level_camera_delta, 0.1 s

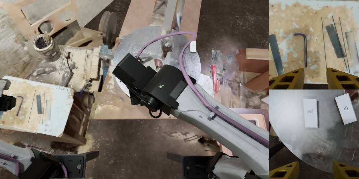R 39 572 155, -5 96 27, 98 0 18, 43. L -555 844 185, 4 96 28, 99 0 -13, 29. Camera 627, 1 96 27, 100 -1 0

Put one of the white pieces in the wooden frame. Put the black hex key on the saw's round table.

R485502517499499499499 L487532499500503501499
